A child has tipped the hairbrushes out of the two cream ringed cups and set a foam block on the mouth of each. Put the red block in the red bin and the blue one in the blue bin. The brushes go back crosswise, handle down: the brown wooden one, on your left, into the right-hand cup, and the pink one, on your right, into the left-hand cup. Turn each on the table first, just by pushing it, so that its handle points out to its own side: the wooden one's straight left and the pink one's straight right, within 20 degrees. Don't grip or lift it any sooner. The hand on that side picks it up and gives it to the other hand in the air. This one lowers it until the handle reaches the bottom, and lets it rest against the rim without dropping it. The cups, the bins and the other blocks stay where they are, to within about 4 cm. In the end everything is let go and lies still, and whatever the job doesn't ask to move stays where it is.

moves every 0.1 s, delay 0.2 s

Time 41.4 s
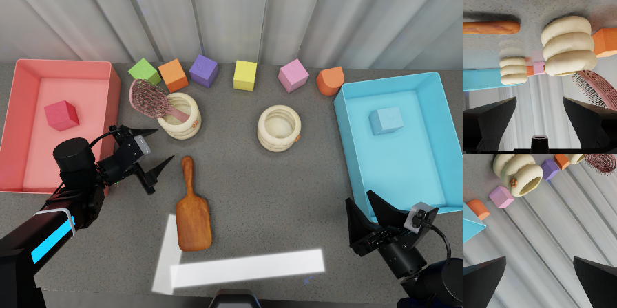C577 R560658267456520587426437477076 L464681294579538548454485588070

L514517485503519511460
L514517485503518512460
L513517485502518512460
L512517486502518513463
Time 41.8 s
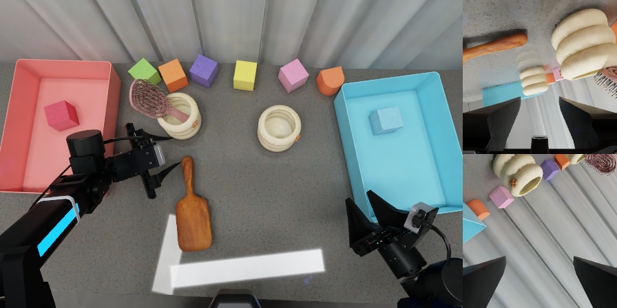C577 R560658267456520587426437477076 L469687290581550530482473594031

L511517486502518513475
L512518485502517513493
L512517485502517512500
L511517486502518512500
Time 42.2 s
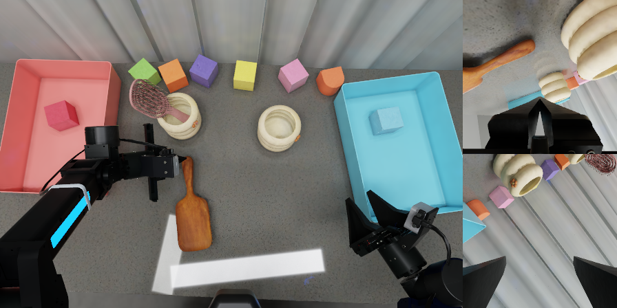C577 R560658267456520587426437477076 L473691287578560517505467594000

L510516487502517512500
L509515486501515511500
L507512488500511508500
L504510490500509506500
